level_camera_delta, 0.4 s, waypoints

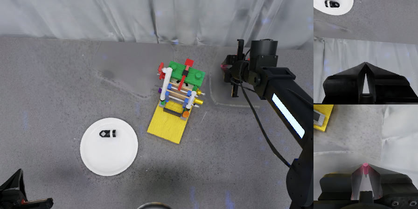R 221 676 351, -25 79 56, 2 -57 82, 9. L -281 487 4, -12 59 80, -99 -1 -14, 0. Camera 768, 0 95 31, 100 0 0

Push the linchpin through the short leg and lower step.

R456457454504521570491 L500500500500500500501
